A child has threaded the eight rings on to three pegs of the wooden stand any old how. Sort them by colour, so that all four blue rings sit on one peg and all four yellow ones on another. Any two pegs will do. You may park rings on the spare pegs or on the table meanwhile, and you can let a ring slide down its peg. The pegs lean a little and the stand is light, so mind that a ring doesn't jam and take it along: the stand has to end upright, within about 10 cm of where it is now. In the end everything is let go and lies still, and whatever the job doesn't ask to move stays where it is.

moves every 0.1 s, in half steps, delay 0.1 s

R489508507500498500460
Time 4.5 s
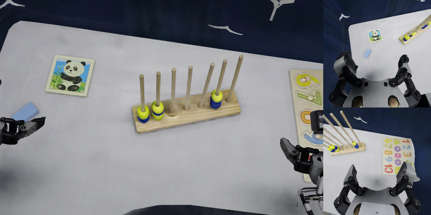C566 R573696323497556583600498505121e577694201 L429693340530557576593500463120e416687219

R479516514502498500460
R453538532504492502460
R432556544506486503460
R418568552508480503460
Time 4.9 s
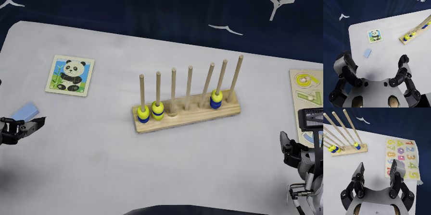C566 R563704330490552585599498512056e575694204 L429693340530557576593500463120e416687219

R417570554508478503469
R417570556508478503484
R417568558510478503495
R421568559508480503500
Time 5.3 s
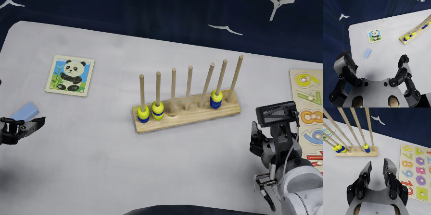C566 R549716339478546586597499526033e572695209 L429693340530557576593500463120e416687219

R427568561508482501500
R441552558506488501500
R454542550502492502500
R471524539
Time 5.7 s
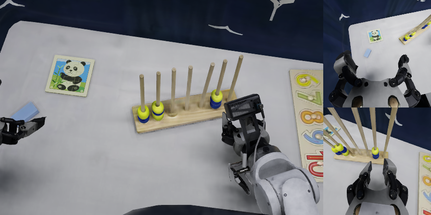C566 R537727350469542585594499535033e569694219 L429693340530557576593500463120e416687219

R484514528
R493504515
R497500506
hold
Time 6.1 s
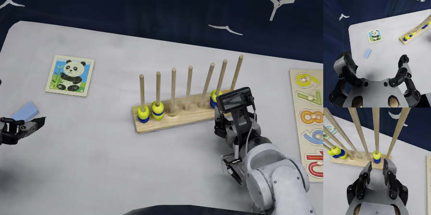C566 R535729354469542585594499535033e568693224 L429693340530557576593500463120e416687219

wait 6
R497502506
R493504515
R492508521
R490508525502500498500
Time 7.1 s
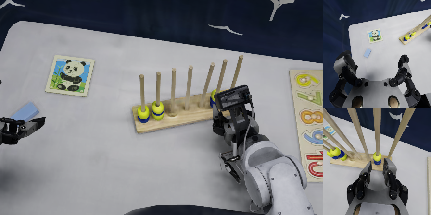C566 R534730356468542585594499535033e567693226 L429693340530557576593500463120e416687219

R490506525
R490504525
R494500519
R497500514
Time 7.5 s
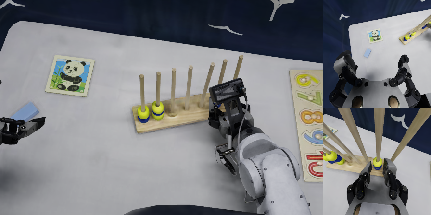C566 R532731361469542585594498535033e566691231 L429693340530557576593500463120e416687219

R499500508500500500484
R500500504500500500484
R500500500500500500490
R500500500500500500492
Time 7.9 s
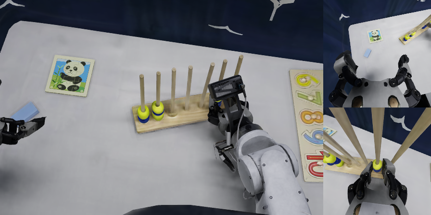C566 R532731362469542585594498535026e565691232 L429693340530557576593500463120e416687219

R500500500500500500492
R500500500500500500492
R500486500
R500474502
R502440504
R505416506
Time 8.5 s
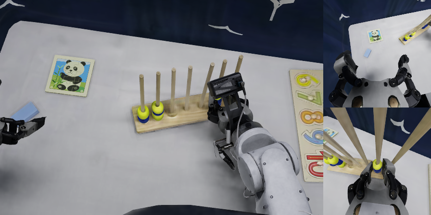C566 R531726362469543585593498536026e565691232 L429693340530557576593500463120e416687219

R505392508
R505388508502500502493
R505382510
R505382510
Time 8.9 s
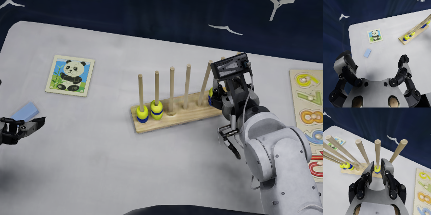C566 R532706363468543585593498536018e565690234 L429693340530557576593500463120e416687219

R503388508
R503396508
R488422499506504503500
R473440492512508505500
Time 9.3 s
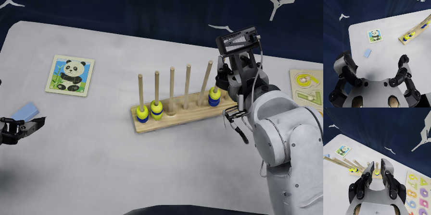C566 R531685364470539587594498534018e562689236 L429693340530557576593500463120e416687219

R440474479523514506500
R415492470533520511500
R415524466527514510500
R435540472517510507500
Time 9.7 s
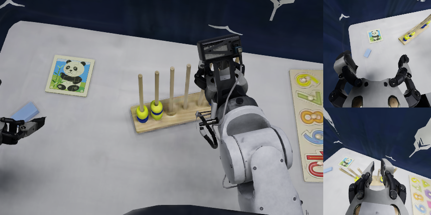C566 R518682360478520596597497523018e557691231 L429693340530557576593500463120e416687219

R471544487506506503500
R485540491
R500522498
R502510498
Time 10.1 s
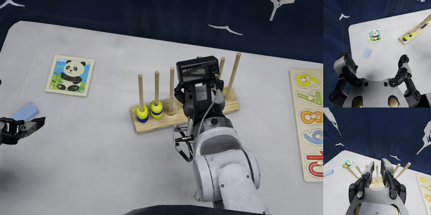C566 R514688359480517597598498520018e553693226 L429693340530557576593500463120e416687219

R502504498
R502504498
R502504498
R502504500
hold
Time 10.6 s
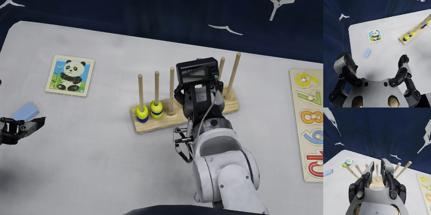C566 R514688358481517597598498520018e553693225 L429693340530557576593500463120e416687219

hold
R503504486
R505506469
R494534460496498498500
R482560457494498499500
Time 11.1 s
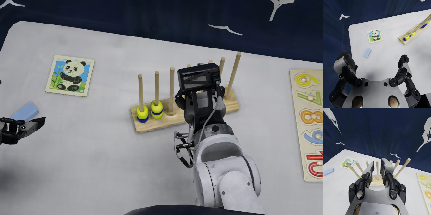C566 R514692353480518596598499520018e553694221 L429693340530557576593500463120e416687219

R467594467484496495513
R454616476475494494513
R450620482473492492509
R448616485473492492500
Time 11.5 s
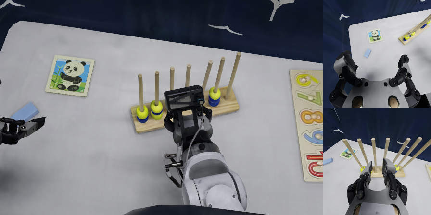C566 R506711349478531592597498524030e552694219 L429693340530557576593500463120e416687219

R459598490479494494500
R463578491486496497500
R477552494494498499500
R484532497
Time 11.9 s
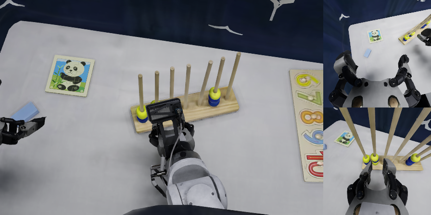C566 R500727346476542588596498527031e549693221 L429693340530557576593500463120e416687219

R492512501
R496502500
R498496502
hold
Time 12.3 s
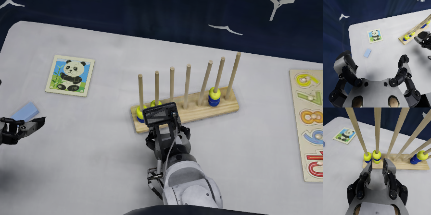C566 R499729346476542588596498527031e548693222 L429693340530557576593500463120e416687219

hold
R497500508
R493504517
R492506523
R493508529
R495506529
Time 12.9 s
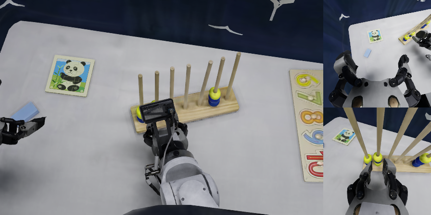C566 R497731350476542588596498527030e547692225 L429693340530557576593500463120e416687219

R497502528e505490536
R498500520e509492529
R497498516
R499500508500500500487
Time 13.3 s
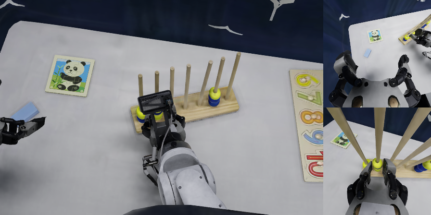C566 R496731354476542588596498527030e547690230 L429693340530557576593500463120e416687219

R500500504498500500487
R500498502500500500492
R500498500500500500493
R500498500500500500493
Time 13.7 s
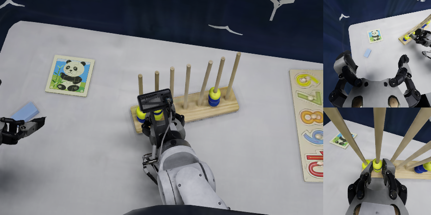C566 R496731355476542587596499527026e547690231 L429693340530557576593500463120e416687219

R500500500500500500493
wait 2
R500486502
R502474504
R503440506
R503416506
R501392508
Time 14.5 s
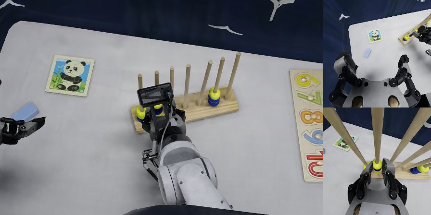C566 R496719355476543587596499527026e548690232 L429693340530557576593500463120e416687219

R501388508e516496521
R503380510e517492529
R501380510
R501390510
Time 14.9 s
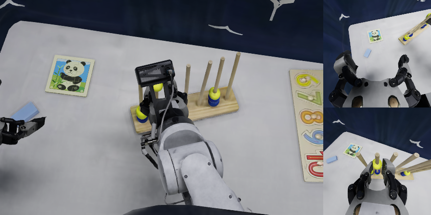C566 R497697356476543587596499527026e549688236 L429693340530557576593500463120e416687219

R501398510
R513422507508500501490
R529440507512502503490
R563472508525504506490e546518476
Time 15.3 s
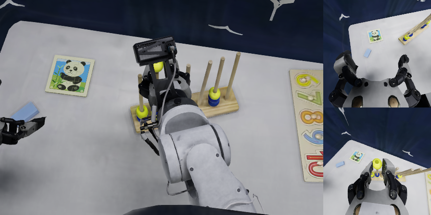C566 R500682358475535590596498527026e553688236 L429693340530557576593500463120e416687219

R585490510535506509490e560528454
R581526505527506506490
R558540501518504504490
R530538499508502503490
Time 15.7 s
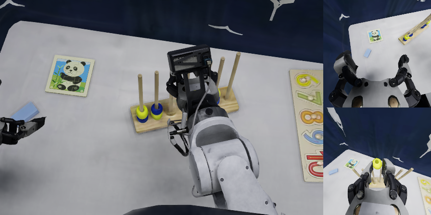C566 R512685359477516596597498524026e559691231 L429693340530557576593500463120e416687219

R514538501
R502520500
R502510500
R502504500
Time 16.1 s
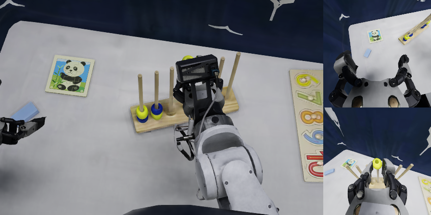C566 R513688359477517596597498524026e560692229 L429693340530557576593500463120e416687219

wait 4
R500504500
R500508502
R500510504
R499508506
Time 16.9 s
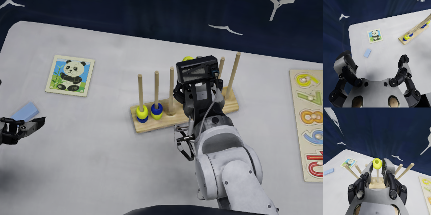C566 R513690360477517596597498524026e560692229 L429693340530557576593500463120e416687219

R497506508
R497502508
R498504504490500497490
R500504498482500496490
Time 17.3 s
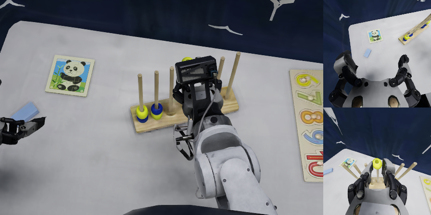C566 R513693361477521595597498524026e559692230 L429693340530557576593500463120e416687219

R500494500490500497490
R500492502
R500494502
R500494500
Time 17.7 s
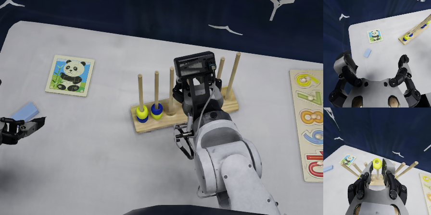C566 R513692360477526594597499524026e559691231 L429693340530557576593500463120e416687219

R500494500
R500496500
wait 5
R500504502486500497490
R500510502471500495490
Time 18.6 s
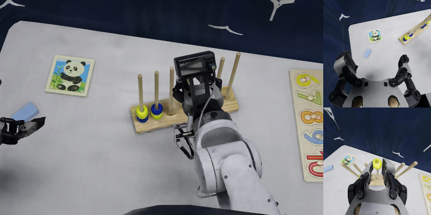C566 R513694360478530593597498524026e559691233 L429693340530557576593500463120e416687219

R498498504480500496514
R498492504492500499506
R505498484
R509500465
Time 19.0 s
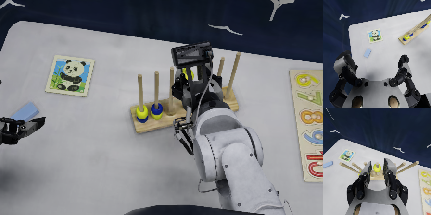C566 R513693359478539589597499524032e559690233 L429693340530557576593500463120e416687219

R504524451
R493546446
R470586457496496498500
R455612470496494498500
